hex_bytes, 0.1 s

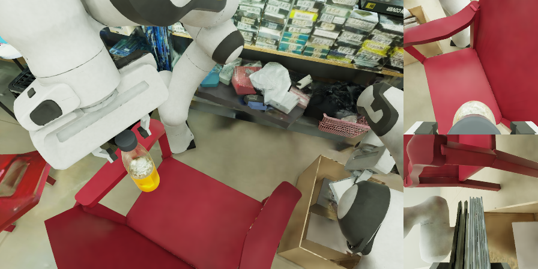R 470 627 240, -56 41 -72, 20 91 36, 25. L -124 325 193, 23 95 -20, -73 3 -68, 54. Camera 997, 1 84 54, 100 -1 0

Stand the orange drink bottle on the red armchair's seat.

7E185C8488067F07F5FFF7DB8048B28118087D9D4E
